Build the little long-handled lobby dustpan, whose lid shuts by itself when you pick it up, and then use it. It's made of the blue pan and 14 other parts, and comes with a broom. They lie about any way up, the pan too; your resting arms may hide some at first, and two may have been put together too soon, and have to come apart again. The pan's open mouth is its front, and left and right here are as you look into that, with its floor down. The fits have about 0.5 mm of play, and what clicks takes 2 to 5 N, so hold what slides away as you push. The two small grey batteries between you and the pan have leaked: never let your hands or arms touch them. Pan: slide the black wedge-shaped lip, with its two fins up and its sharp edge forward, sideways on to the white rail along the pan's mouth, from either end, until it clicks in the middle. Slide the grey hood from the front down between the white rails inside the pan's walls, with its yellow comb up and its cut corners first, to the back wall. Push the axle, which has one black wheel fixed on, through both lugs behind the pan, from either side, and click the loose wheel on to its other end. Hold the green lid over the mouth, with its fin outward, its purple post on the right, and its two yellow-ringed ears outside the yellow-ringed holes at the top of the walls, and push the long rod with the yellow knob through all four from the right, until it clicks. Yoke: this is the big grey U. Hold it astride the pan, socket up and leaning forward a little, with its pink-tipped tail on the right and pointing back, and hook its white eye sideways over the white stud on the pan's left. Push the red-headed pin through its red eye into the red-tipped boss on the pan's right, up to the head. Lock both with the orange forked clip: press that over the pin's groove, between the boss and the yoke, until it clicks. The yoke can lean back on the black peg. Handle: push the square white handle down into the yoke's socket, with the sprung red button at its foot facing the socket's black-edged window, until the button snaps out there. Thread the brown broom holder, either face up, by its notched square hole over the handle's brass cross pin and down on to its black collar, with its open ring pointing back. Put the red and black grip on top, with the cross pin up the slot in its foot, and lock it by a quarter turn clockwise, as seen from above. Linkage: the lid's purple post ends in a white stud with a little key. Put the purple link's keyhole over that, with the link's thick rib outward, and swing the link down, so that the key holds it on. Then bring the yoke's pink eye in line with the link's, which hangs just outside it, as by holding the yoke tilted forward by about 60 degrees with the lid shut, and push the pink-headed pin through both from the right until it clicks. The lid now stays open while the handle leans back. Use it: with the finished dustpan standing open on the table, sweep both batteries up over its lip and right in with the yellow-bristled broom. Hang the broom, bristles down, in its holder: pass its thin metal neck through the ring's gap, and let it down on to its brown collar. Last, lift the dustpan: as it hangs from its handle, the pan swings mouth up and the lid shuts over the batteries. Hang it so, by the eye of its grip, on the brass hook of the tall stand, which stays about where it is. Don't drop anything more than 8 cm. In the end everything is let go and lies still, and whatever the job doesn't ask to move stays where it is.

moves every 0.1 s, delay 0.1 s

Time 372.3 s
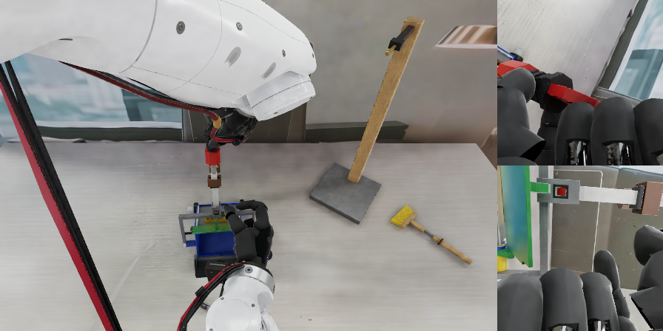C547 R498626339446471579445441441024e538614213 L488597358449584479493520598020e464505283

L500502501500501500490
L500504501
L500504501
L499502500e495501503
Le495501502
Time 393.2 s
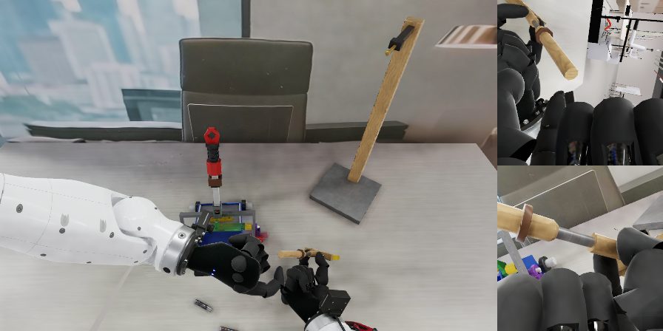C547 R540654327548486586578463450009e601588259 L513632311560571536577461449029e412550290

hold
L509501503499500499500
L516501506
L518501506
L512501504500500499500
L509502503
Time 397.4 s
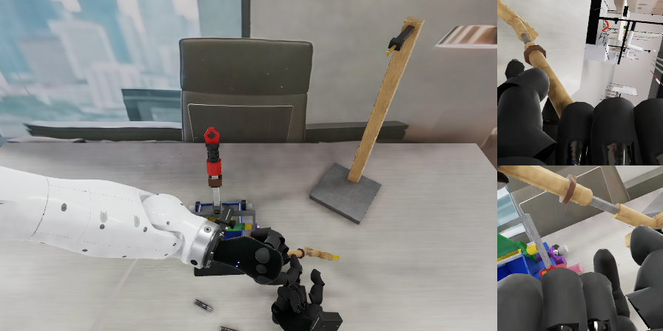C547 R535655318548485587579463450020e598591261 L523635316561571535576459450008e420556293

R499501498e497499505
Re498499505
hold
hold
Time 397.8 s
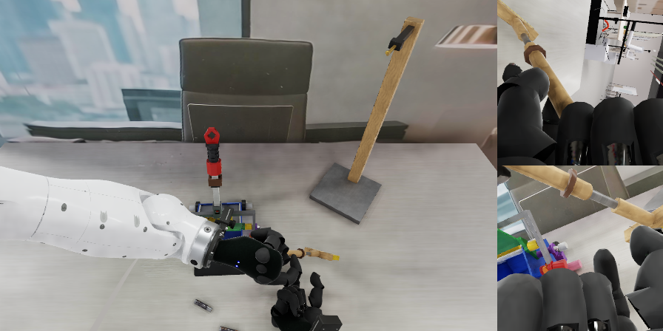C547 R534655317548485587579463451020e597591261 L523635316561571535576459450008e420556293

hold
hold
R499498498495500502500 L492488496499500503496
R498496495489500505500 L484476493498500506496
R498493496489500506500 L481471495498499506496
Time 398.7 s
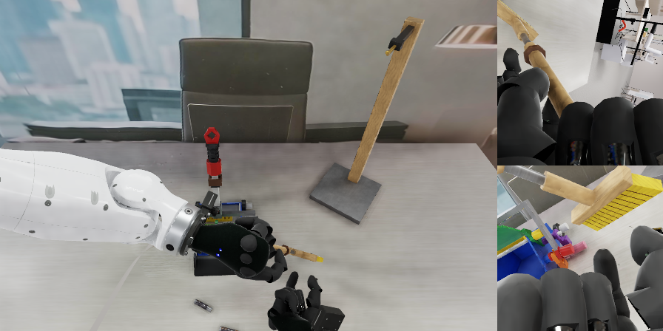C547 R532654314547511588583461460020e603584261 L513621311551580532581467452008e409540289

R499496497488499506500 L480469493497500506496
R500496498490500505500 L483470495498499506496
R499496497488500507500 L479475493498499507496
R498498495485500508500 L473478491497500509496
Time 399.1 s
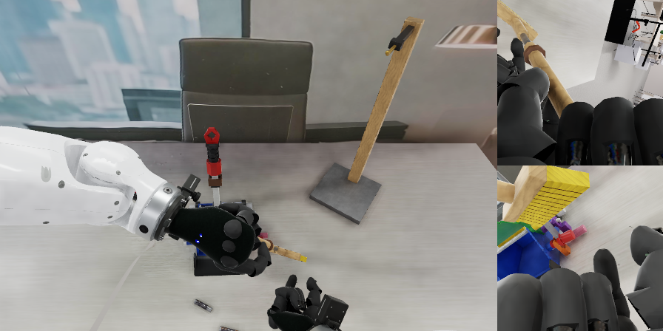C547 R531654312544530585587462468020e607579261 L505610308543586528584473454008e401531282

R500496499492500505500 L482486495498500506496
R500496499492500505500 L482495495498499506496e488496487
R498499495485500507500 L474503490496499509496e485498485
R498496497485500508500 L472510490496499509496
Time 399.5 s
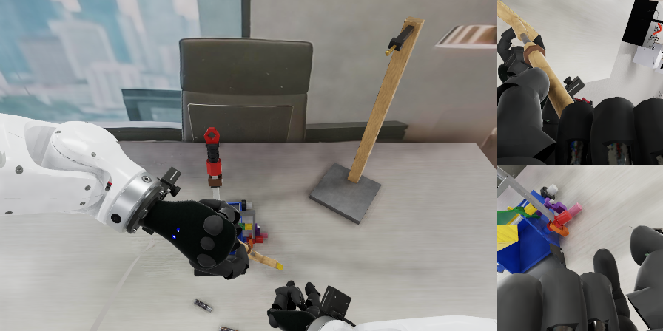C547 R530654309540550577590465476020e611574259 L496607305533591524587480455008e396526276

R498495499487500507500 L473518491496499509496
R500497499491500505500 L479517492497499507496
R500497500492500505500 L481518493497499507496
R499499497489500506500 L479523492497500508496
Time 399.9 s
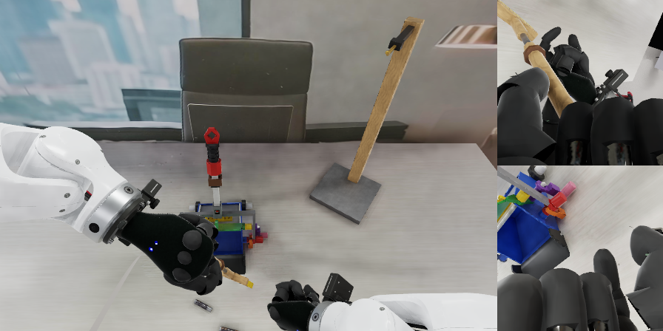C547 R528653307534567566594470483021e613569258 L487613301522595520589488456008e393526272

R499497499490500505500 L478526492497500508496
R500498500490500505500 L478526492496499507496e495510498
R500499499490500505500 L479524492496499507496e495511498
R502499500492500504500 L483520493497499506496
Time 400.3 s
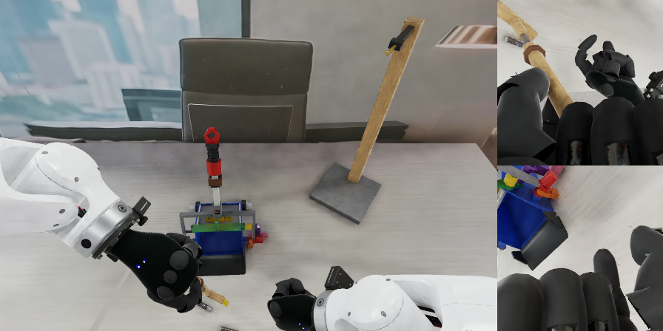C547 R527653305527580554596476489021e615567258 L478622298511598516590497456008e392527272

R501499500494500503500 L487516494497499505496
R502499502 L492510496498499503496
R500499499492500503500 L497505499
R498500495485499507500 L499502500
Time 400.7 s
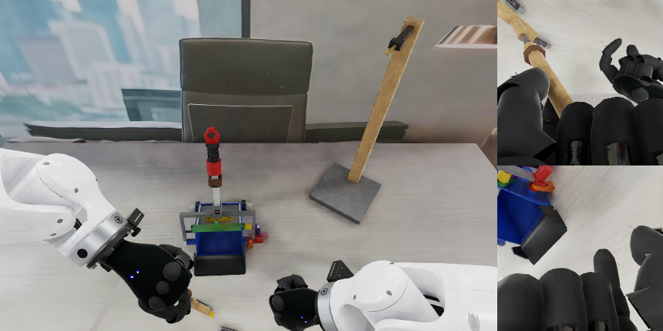C547 R526653304522586546597479491021e615566258 L474627296506599513590500457008e391529272

R499499498484500508500 L499502499
R500500498484500508500e499502500 L499502499
R499500498485500507500e498504501
R498501496486500507500
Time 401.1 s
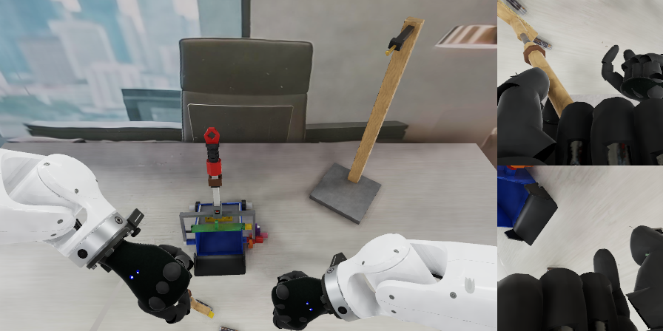C547 R525652302511596524599489496021e615565258 L474627296506599513590500457008e391529272

R498501496490499505500
R498501497489500504500
R497501496487500506500
R498500499490500505500
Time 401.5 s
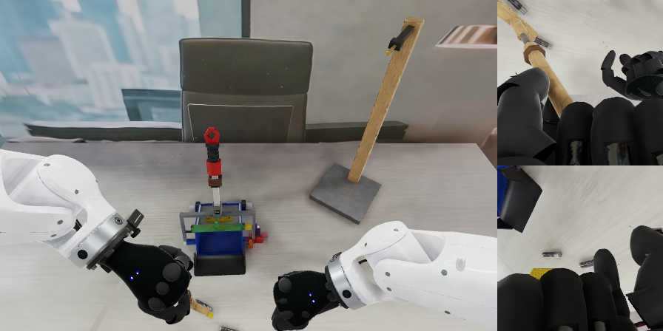C547 R524653299503600506600497498021e614566260 L473627296506599513590500457008e391529272

R500501500496500502500
hold
hold
hold
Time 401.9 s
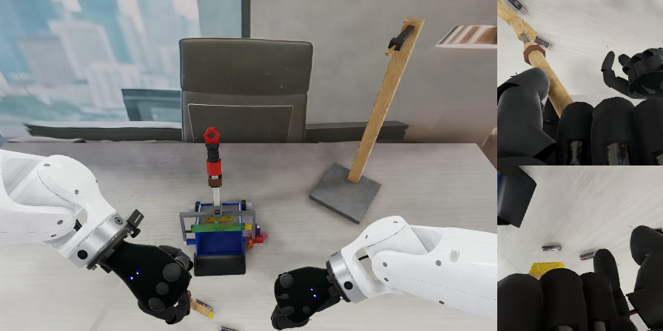C547 R524653299500600499600500499021e613567261 L473627296506599513590500457008e391529272

L500505500
L501509499500500499496
L501511498
L500511498
L500508499
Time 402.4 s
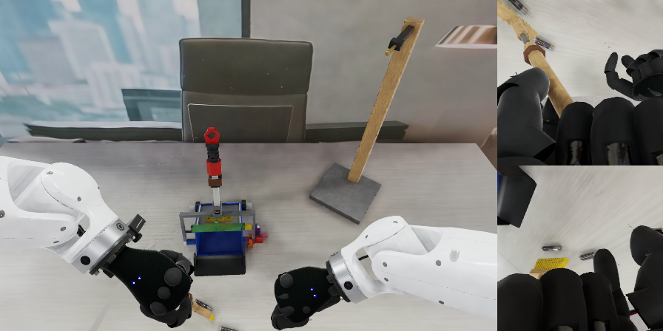C547 R524653299500600499600500499021e613567261 L474631296507599513590500457008e392531273

L500505500
L500503500
L500503500
L503502506
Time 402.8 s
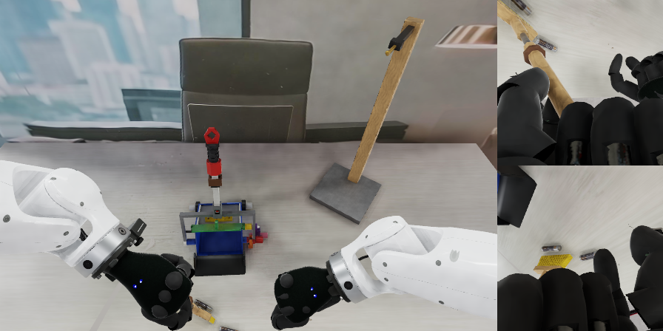C547 R524653299500600500600500499021e613567261 L474633295507599513590499457008e392532274

L505501511
L507499514
L507499514
L508499514e505506506
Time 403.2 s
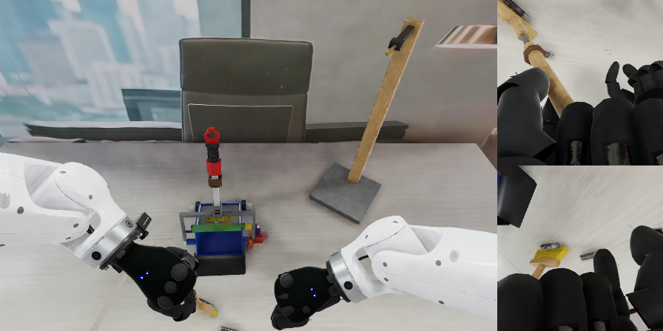C547 R524653299500600500600500499021e613567261 L475633300506599513590500457008e395533277

L508499513e505506506
L507499512
L506500510
L505500508
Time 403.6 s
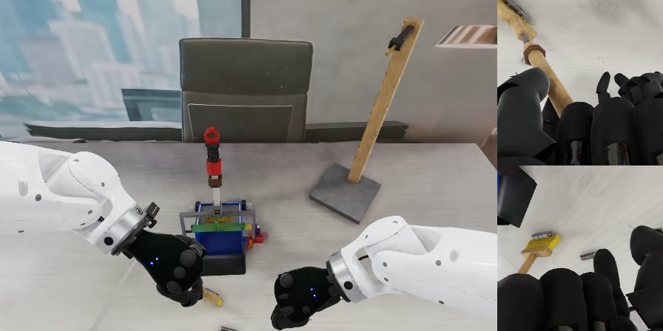C547 R524653299500600500600500499021e613567261 L477633305506599513590500457008e397534279

L503499505
L503499505
L504499506
L504499506
